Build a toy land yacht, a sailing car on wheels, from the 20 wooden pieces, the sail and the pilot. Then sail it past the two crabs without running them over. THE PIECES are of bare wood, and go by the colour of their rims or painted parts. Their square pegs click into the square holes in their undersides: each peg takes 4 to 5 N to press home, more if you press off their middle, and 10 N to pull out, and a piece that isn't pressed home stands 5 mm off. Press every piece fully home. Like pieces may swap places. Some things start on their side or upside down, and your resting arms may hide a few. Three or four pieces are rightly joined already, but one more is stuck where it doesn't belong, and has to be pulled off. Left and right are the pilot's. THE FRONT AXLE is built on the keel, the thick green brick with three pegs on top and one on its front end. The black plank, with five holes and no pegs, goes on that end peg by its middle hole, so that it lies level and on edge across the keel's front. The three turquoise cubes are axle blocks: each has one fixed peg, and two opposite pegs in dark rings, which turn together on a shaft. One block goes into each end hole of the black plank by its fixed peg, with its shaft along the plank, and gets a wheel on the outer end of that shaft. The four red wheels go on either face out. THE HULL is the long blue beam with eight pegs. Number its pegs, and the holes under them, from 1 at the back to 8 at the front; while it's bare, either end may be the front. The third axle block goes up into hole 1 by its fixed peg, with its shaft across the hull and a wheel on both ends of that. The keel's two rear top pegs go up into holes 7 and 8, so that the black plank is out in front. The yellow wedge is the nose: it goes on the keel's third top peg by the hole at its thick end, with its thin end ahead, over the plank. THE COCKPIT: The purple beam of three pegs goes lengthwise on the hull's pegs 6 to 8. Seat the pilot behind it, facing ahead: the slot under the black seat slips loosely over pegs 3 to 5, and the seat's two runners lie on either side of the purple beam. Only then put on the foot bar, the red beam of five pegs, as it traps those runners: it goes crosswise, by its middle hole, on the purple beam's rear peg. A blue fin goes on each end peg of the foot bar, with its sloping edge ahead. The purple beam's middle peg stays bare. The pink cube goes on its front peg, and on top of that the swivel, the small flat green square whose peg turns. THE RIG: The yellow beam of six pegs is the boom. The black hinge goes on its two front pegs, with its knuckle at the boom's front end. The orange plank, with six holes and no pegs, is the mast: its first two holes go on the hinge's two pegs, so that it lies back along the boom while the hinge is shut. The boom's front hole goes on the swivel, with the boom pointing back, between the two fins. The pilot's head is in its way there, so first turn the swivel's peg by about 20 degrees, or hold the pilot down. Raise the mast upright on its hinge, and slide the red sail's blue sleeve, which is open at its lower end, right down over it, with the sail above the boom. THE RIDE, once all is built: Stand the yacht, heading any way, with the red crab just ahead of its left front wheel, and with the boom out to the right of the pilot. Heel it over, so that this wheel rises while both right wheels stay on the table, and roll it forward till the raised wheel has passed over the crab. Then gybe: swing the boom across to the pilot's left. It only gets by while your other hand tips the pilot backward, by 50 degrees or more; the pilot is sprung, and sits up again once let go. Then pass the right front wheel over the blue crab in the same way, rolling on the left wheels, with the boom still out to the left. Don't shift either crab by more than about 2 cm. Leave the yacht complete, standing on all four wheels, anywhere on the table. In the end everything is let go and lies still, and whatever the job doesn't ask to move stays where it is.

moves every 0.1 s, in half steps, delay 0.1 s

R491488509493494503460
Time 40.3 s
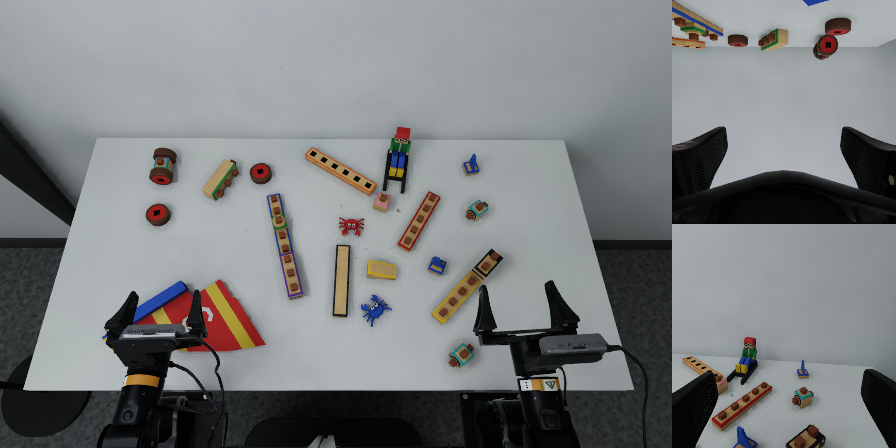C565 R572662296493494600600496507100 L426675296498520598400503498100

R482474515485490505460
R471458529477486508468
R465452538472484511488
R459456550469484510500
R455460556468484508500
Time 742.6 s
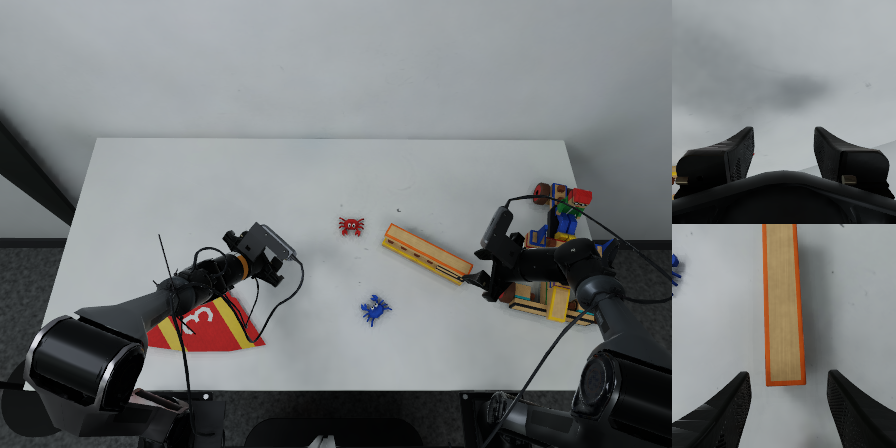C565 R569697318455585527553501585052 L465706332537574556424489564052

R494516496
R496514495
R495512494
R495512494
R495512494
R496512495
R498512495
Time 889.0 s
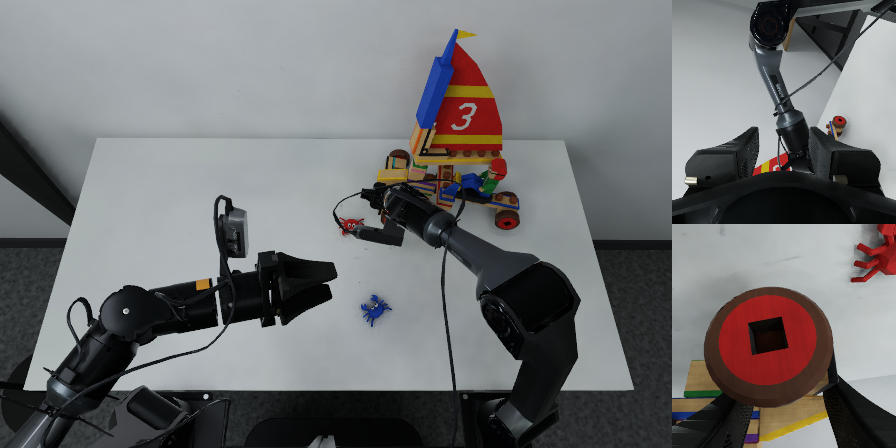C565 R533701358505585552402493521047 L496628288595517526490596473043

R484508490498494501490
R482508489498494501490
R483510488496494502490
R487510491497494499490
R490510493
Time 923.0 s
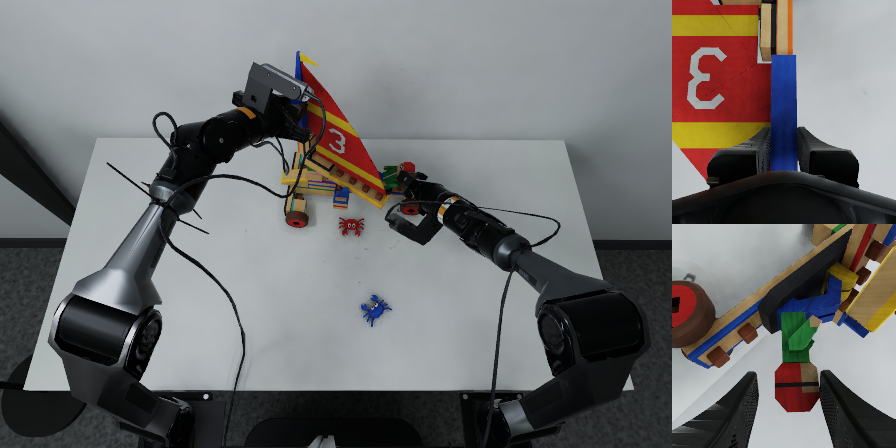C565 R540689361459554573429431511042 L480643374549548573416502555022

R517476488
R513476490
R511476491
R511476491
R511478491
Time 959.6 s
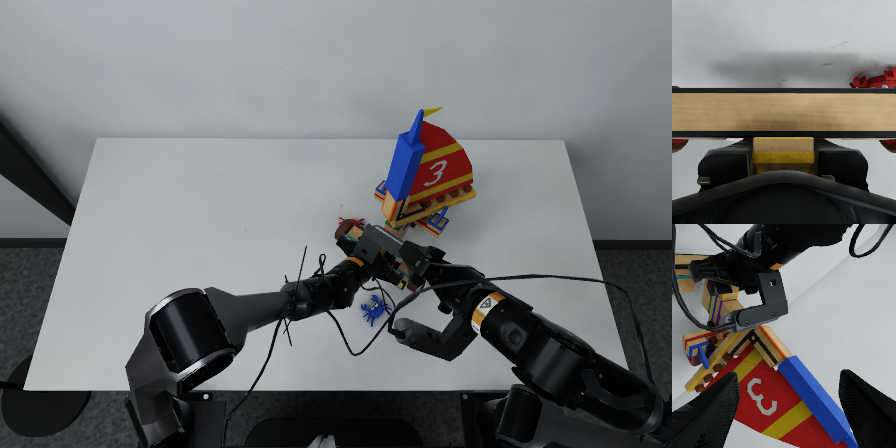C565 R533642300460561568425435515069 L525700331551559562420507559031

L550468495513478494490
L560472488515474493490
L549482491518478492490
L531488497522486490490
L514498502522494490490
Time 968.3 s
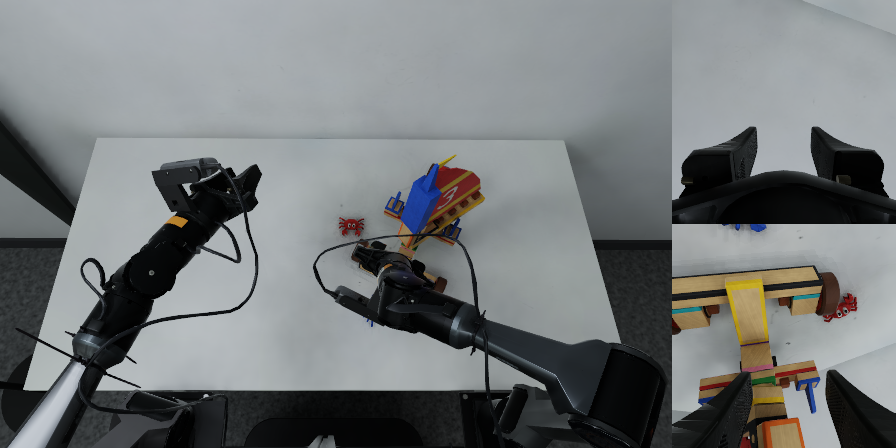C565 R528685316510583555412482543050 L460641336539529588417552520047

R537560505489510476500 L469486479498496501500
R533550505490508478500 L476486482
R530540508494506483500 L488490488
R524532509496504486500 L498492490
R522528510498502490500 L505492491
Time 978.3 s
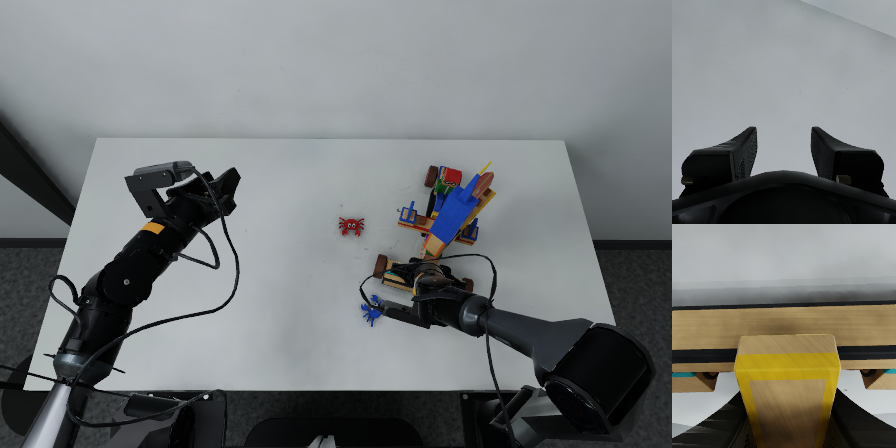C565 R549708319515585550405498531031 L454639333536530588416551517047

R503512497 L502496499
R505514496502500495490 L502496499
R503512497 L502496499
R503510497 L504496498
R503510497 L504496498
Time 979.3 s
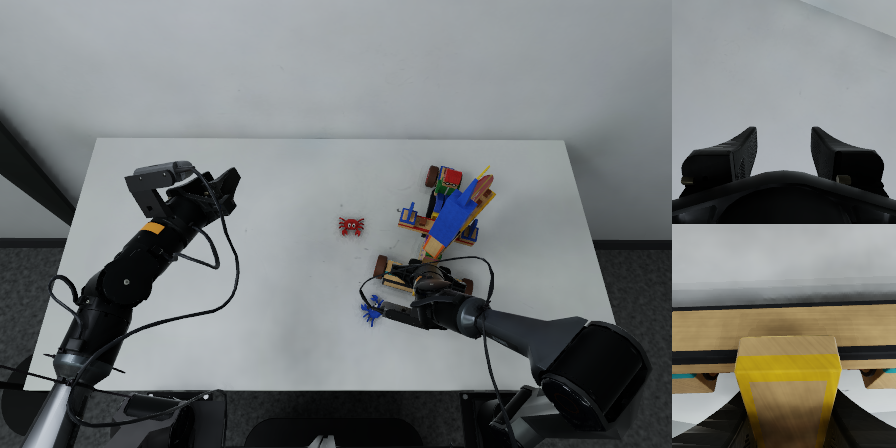C565 R549709319516584552405499532031 L454639333536530588416551517047

R503510497 L502496499
R502510495 L502496499
R502510495 L504496498
R502510495 L504496498
R502510495 L502496499
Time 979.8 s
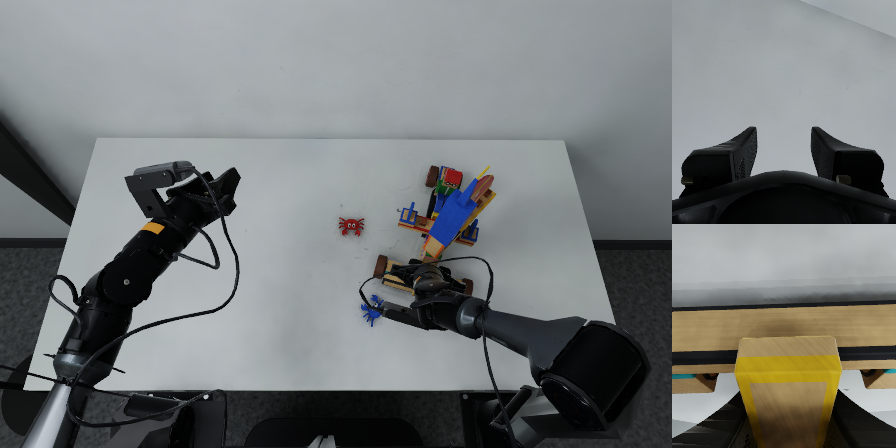C565 R549709319516584552405499532031 L454639333536530588416551517047

R502510495 L502496499
R502510495 L502496499
R503510497 L504496498
R502510495 L502496499
R502510495 L502496499
R502510495 L502496499
R502510495 L504496498
R502510495 L504496498
R502510495 L502496499
R502510495 L502494499
R503508497 L502496499
R502508495 L504496498
R502508495 L502496499
R502508495 L502496499
R500506496500498500490 L502496499
R498504496502500504490 L504496498
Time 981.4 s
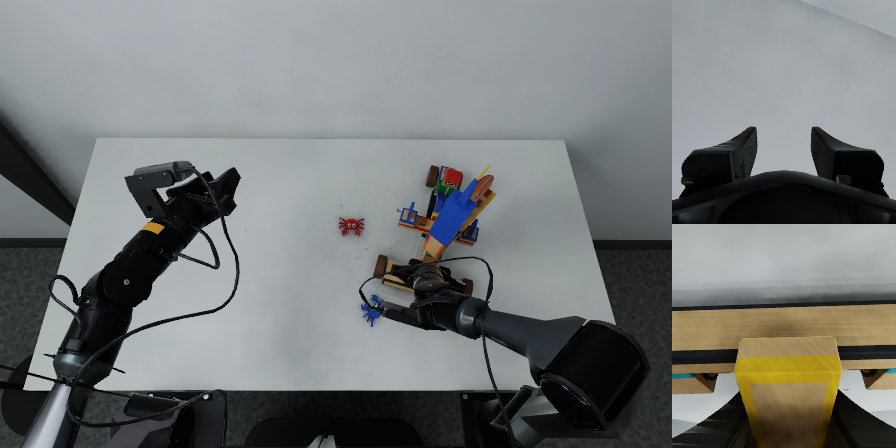C565 R549709320516584552405499532031 L454639333536530588416551517047

R498496501503500507490 L504496498
R500488504502500510490 L504496498
R498482505503498516490 L502496499
R496476506505496520490 L502496499
R498474505504496523490 L502496499
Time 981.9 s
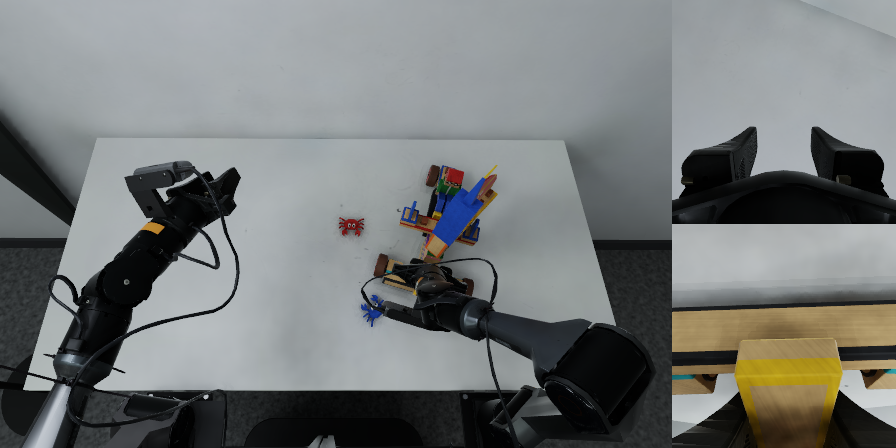C565 R550708320513583554405495532031 L454639333536530588416551517047

R498474505504498523490 L502496499
R496474506504496523490 L502496499
R495474504504496523490 L504496498
R495474504505496522490 L504496498
R494476505505496520490 L502496499
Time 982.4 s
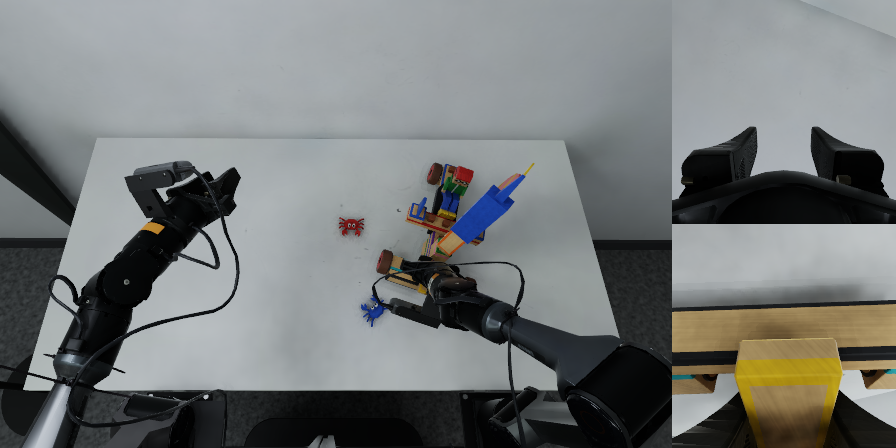C565 R551706320503584554406484531031 L454639333536530588416551517047

R493478503506496517490 L502496499
R491480504505496515490 L504496498
R491482504503498512490 L504496498
R489484505504498509490 L502496499
R489484505503498507490 L502496499
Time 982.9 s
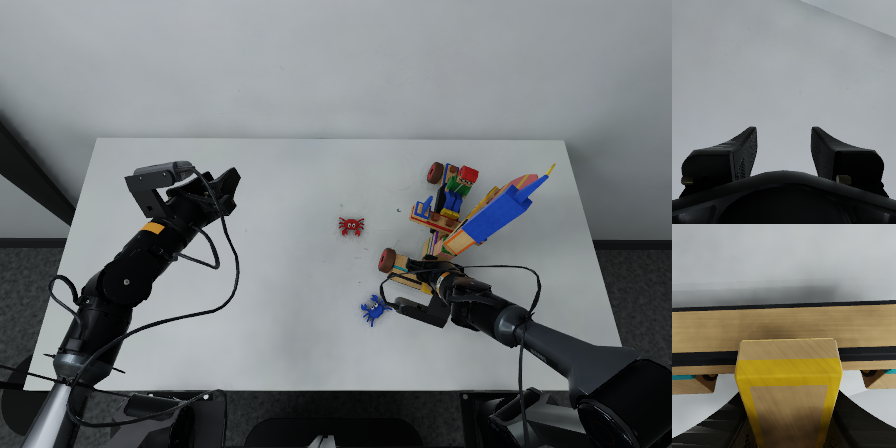C565 R552705320498584554407478530031 L454639333536530588416551517047

R489486505503498507490 L502496499
R489484505505498506490 L504496498
R490484507505498506490 L502496499
R490486507505498506490 L502496499
R490486507506500508490 L502496499
R490486507506500508490 L504496498
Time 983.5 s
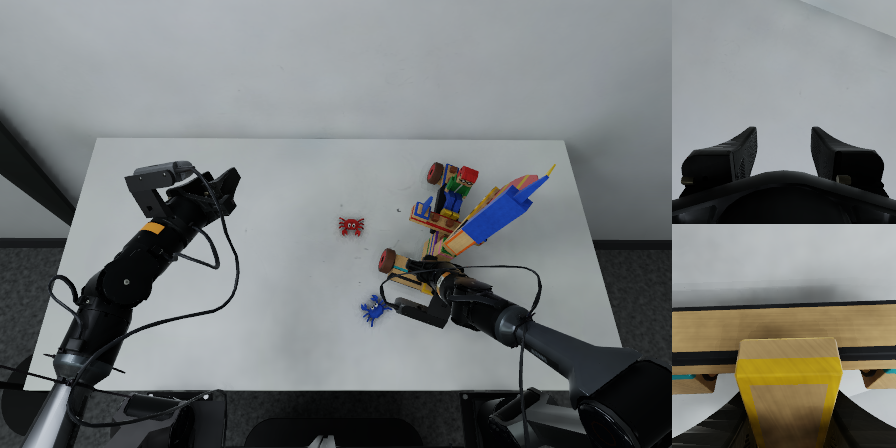C565 R552705320497584554407478530031 L454639333536530588416551517047

R490486507503500507490 L504496498
R489486505503498507490 L504496498
R489484505505498506490 L502496499
R490486507505498506490 L502496499
R490486507503498507490 L502496499
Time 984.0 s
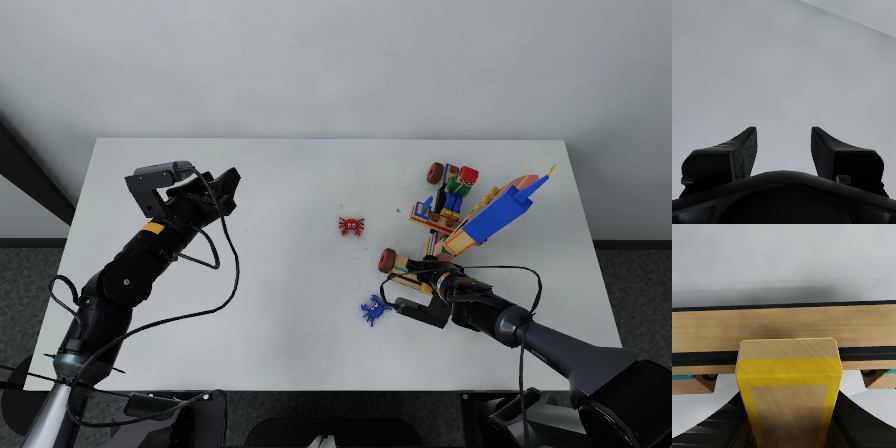C565 R552705320497584554407478530031 L454639333536530588416551517047

R489486505503500507490 L504496498
R490484507505498506490 L504496498
R490486507505498506490 L504494498
R490486507505498506490 L502496499
R489486505503500507490 L502496499
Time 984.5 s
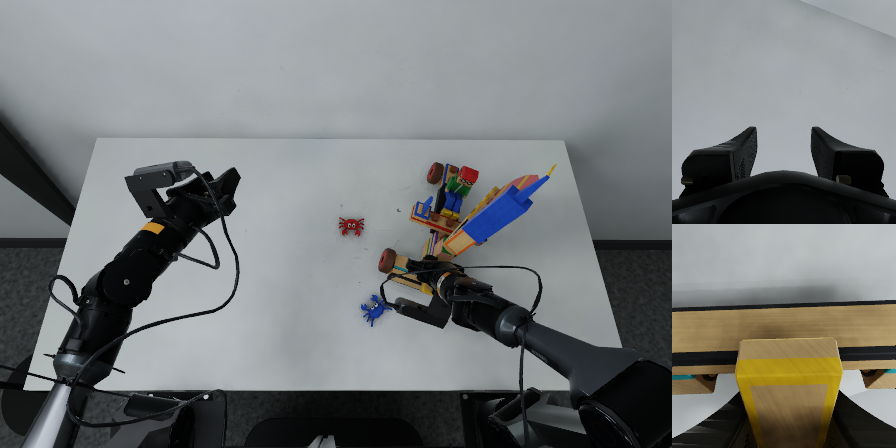C565 R552705320497584554407478530031 L454639333536530588416551517047

R489486505503500507490 L502496499
R490486507505498506490 L504496498
R490486507505498506490 L502496499
R490486507503500507490 L502496499
R490486507503500507490 L502496499
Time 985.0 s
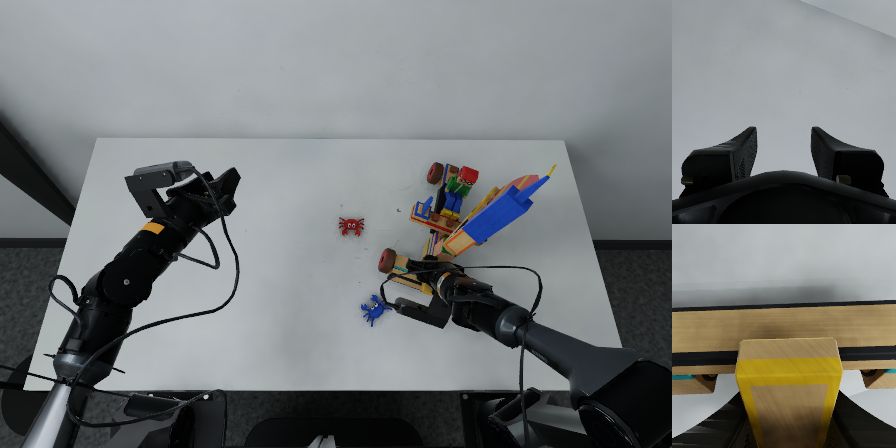C565 R552705320497584554407478530031 L454639333536530588416551517047

R490484507505498506490 L504496498
R490486507505498506490 L504496498
R490486507505498506490 L502496499
R489484501505500506490 L502496499
R489482494507502506490 L502496499
R485484482505502506490 L504496498
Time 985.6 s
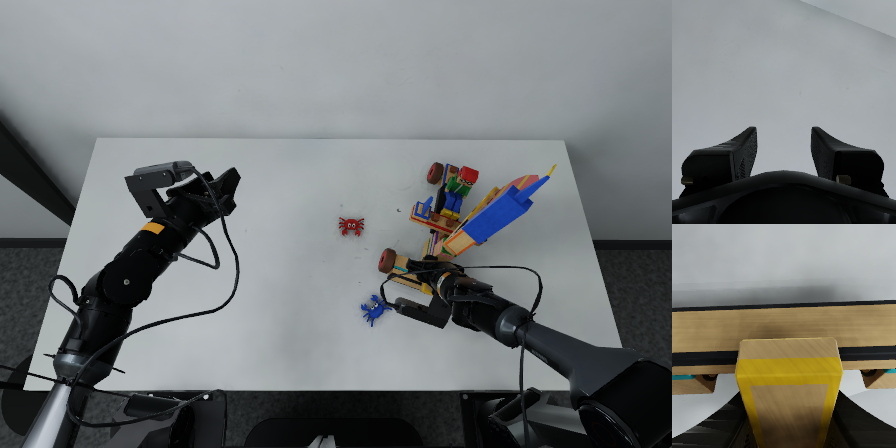C565 R552705319497584554407478530031 L454639333536530588416551517047

R483486473505502506490 L504496498
R483486462505502506490 L502496499
R481488454505502506490 L502496499
R479488448502504505490 L502496499
R480490447502504505490 L504496498
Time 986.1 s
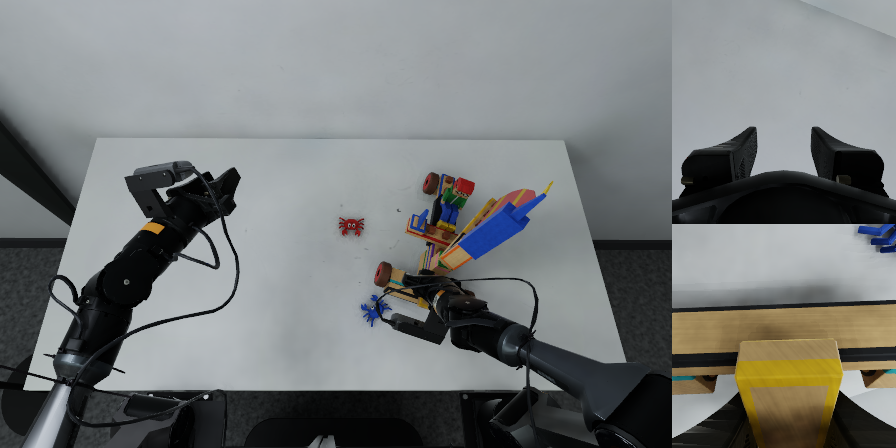C565 R549705312497584555407478529031 L454639333536530588416551517047

R480490447502504505490 L504496498
R482490447503506507490 L502496499
R482490447502506508490 L502496499
R482490447502506508490 L502496499
R482492447501508506490 L502496499
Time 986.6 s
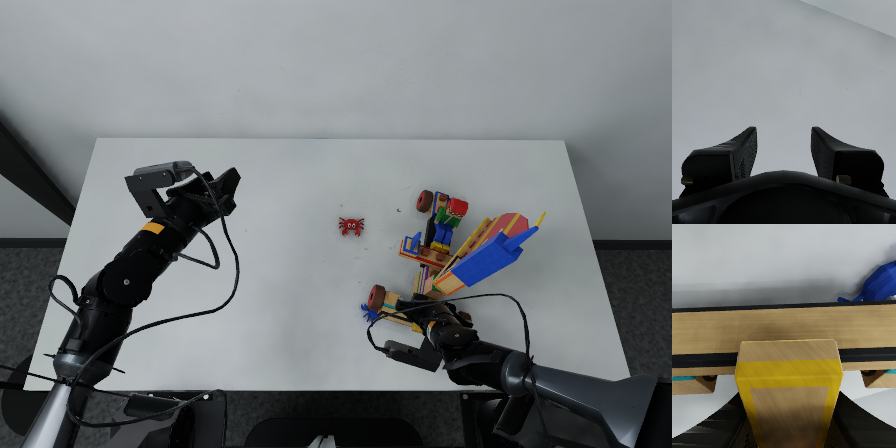C565 R546705300497584555406478528031 L454639333536530588416551517047

R481492445499508507490 L502496499
R483494444500508509490 L502496499
R483494444500508509490 L504496498
R483494444500508509490 L504496498
R484496446497508508490 L504496498
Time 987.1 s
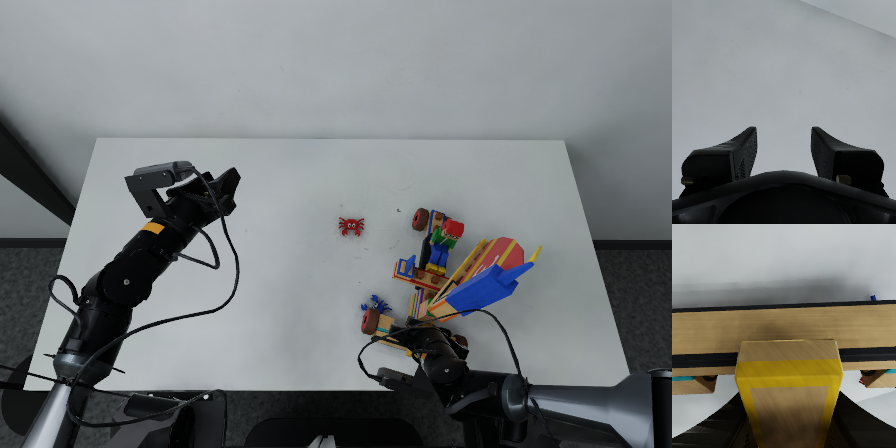C565 R542705288497584555406478528031 L454639333536530588416551517047

R490496463497508508490 L502496499
R490498467498508505490 L502496499
R487500466497508503490 L502496499
R490500474497508503490 L502496499
R491504484497508499490 L504496498
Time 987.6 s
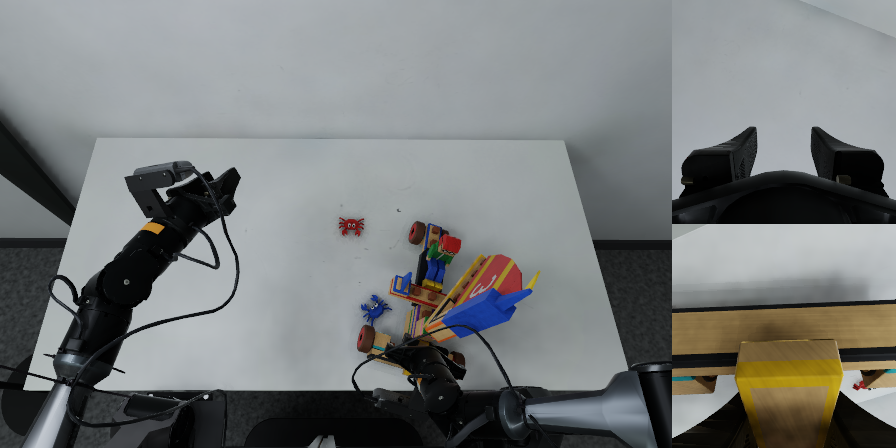C565 R540705280497584555406478527031 L454639333536530588416551517047

R490508493497508493490 L504496498
R489510496497508488490 L504496498
R489512496496508486490 L502496499
R491514495496508486490 L502496499
R492514497496508486490 L502496499
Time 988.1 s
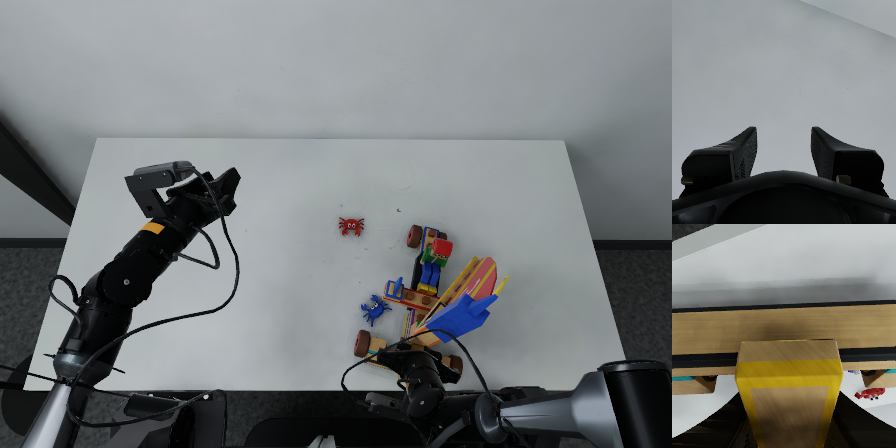C565 R539707279505583555404488527031 L454639333536530588416551517047

R494508496497508493490 L502496499
R496508495498508495490 L502496499
R497508497498508495490 L502496499
R497508497496508495490 L502496499
R498508496497508497490 L502496499
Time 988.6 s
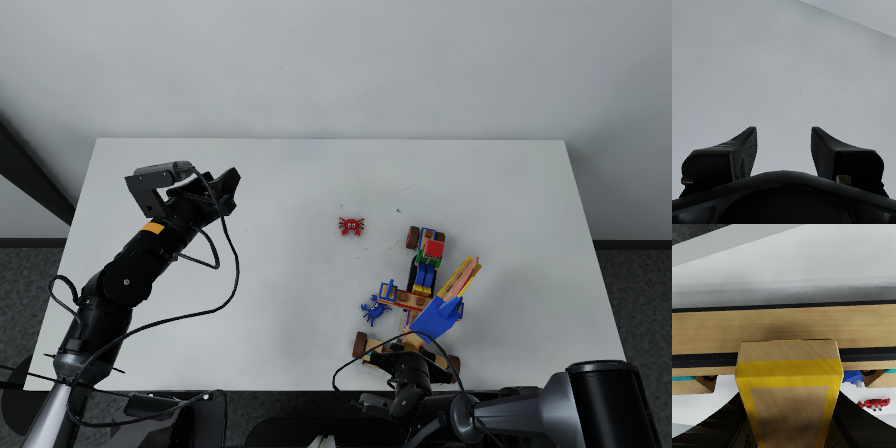C565 R537709279513583555404497527031 L454639333536530588416551517047

R498506496496508500490 L502496499
R498504496496508502490 L502496499
R498504496496508502520 L502496499
R498504496496506502520 L502496499
R498502496498504501513 L502496499
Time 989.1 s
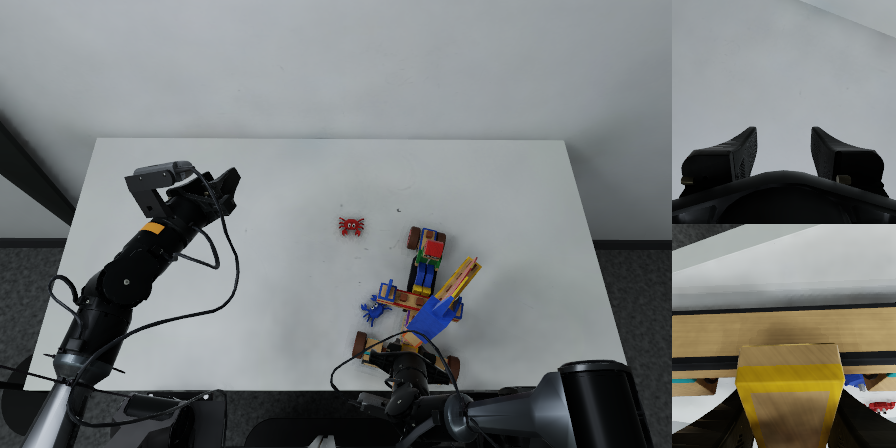C565 R538710279516583553405499530043 L454639333536530588416551517047

R496498500 L502496499
R495498502 L502496499
R495496502 L502496499
R494496501 L502496499
R494496501 L500496500
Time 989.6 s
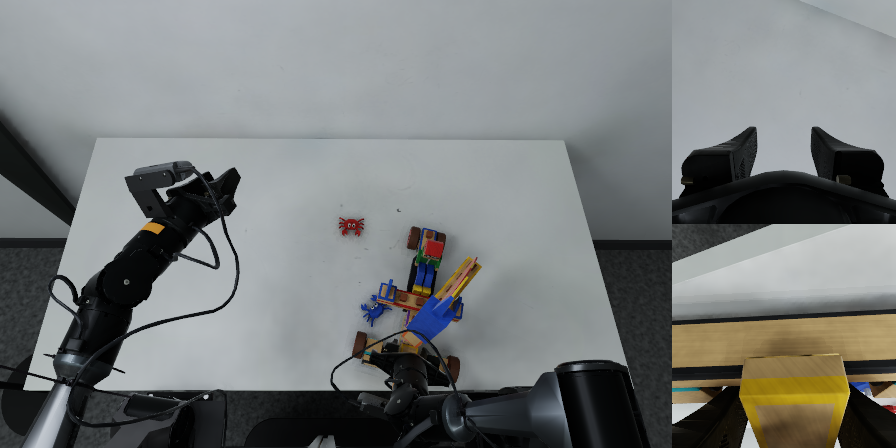C565 R538710278517583553405499532050 L454639333536530588416551517047

R495496502 L500496500
R495496502 L500496500
R494496501 L502496499
R494496501 L502494499
R494496501 L500494500
R495496502 L500494500
R495496502 L500496500
R496496502 L500496500
R496496502 L500496500
R496496502 L500496500
R496496502 L500496500
R496496502 L500496500
R496496502 L500496500
L500496500
L500496500
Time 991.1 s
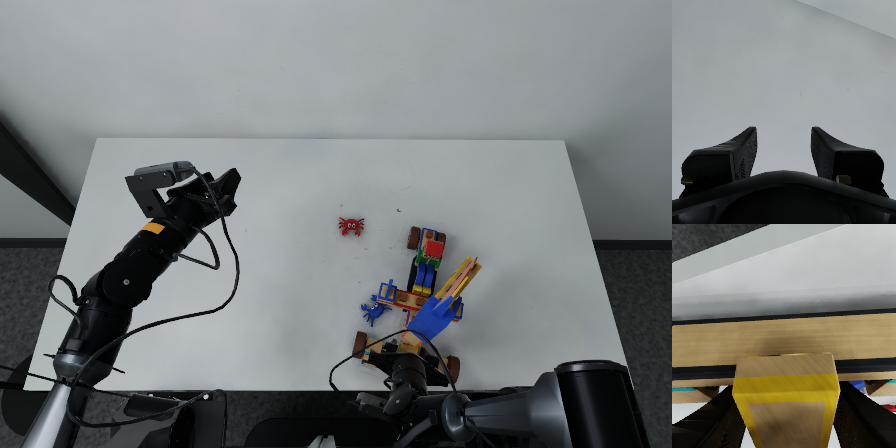C565 R537710278516584553405498532050 L454639333536530588416551517047

L500496500
hold
hold
hold
L500496500
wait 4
R498484492500498504500
R497466484499496507500
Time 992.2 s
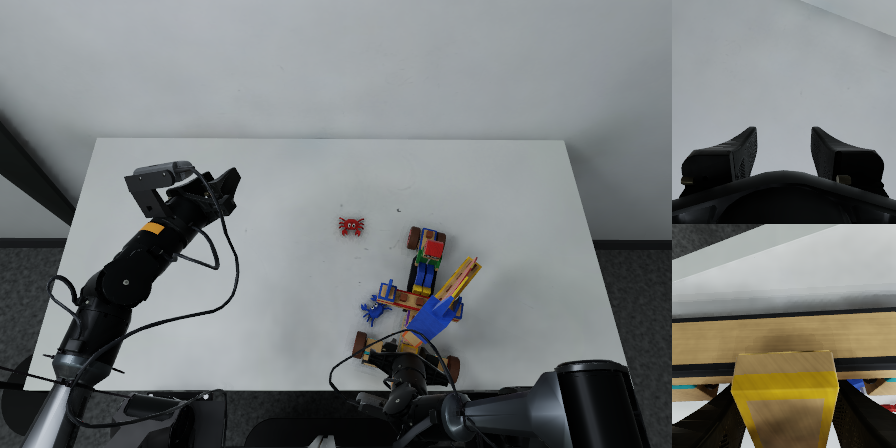C565 R537710279516584553405498532050 L454638333536530588416551517047

R498458477498494510500
R496456473498492510500
R496456467495488513500
R495454460492484517500
R493456457490482522500
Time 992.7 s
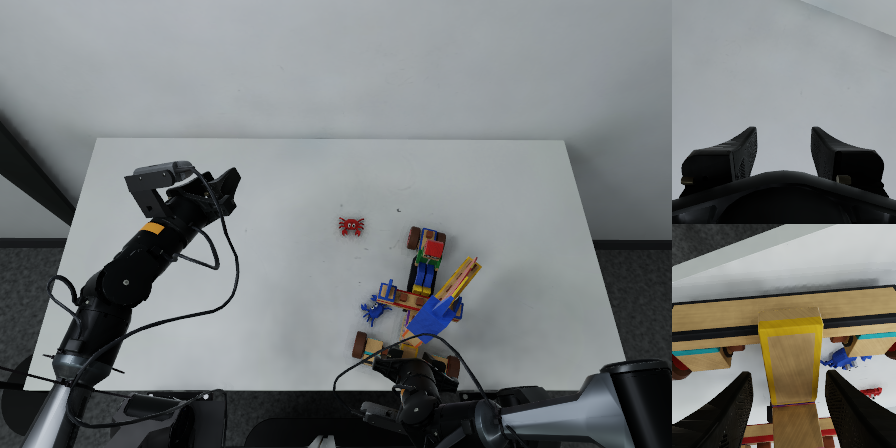C565 R537701274506585552404490528050 L454638333536530588416551517047

R493458455489482525500
R492468459488482523500
R492476464488484521500
R494486472490486516500
R494492477492488512500
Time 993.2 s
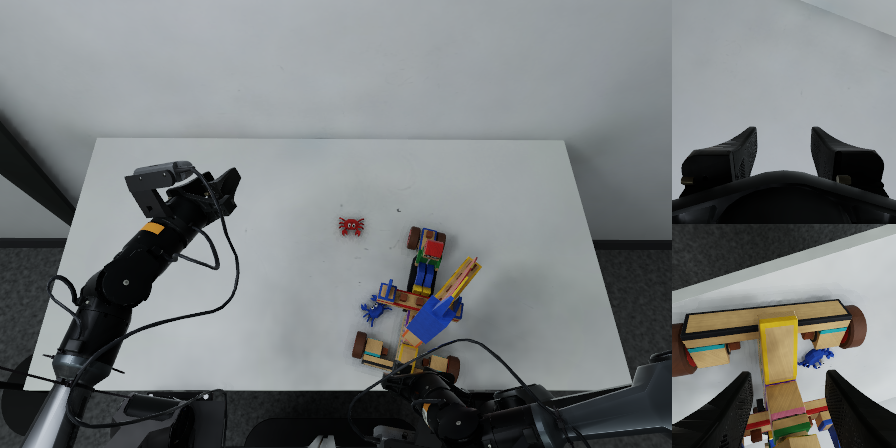C565 R535693267486588544405475518050 L454638333536530588416551517047

R497498484497492508500
R498502490497494503500
R499506494
R500506496
R498506496
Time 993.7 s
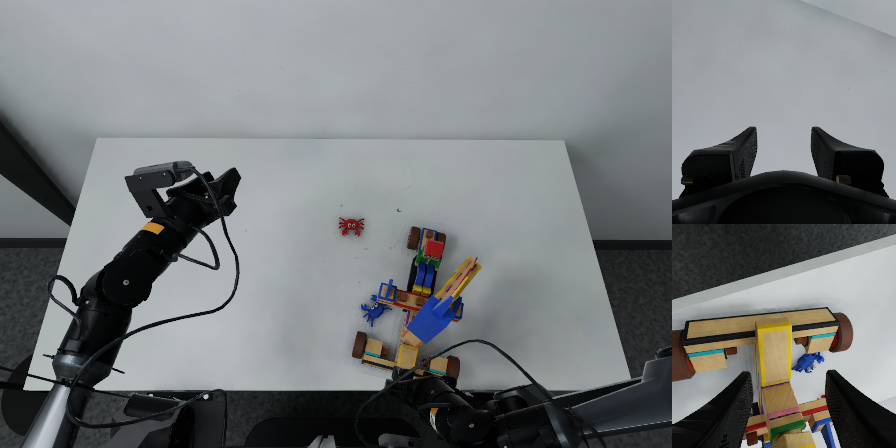C565 R535691265481589542405472516050 L454638333536530588416551517047

R498506496
R498506496
R498506496
R498506496
R498506496
R498504496
R498504496
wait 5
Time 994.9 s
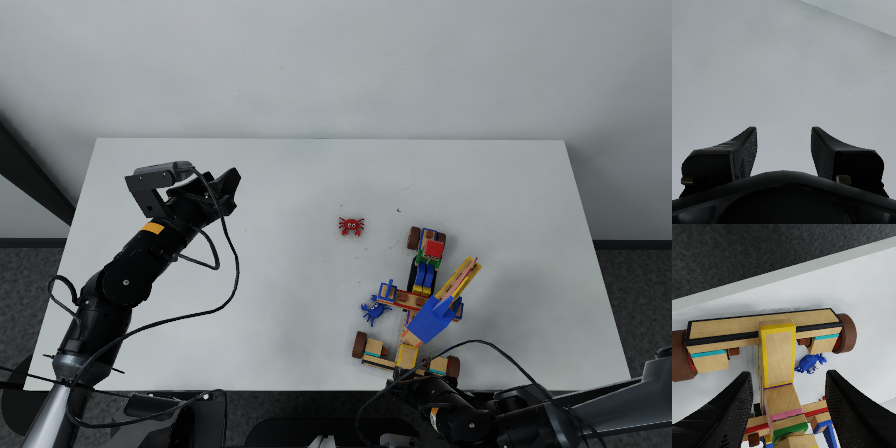C565 R536692265481589542405473515050 L454638333536530588416551517047

hold
hold
hold
hold
hold
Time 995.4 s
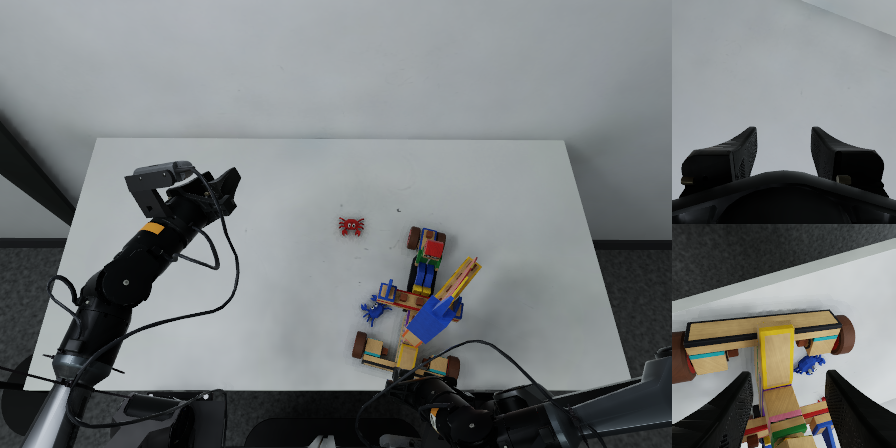C565 R535692264481589541405472515050 L454638333536530588416551517047

hold
hold
hold
hold
hold
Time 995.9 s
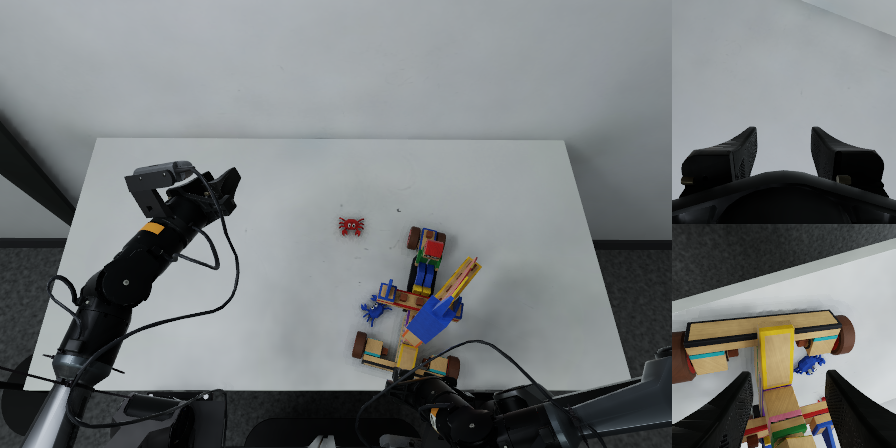C565 R535692264481589541405472515050 L454638333536530588416551517047

done
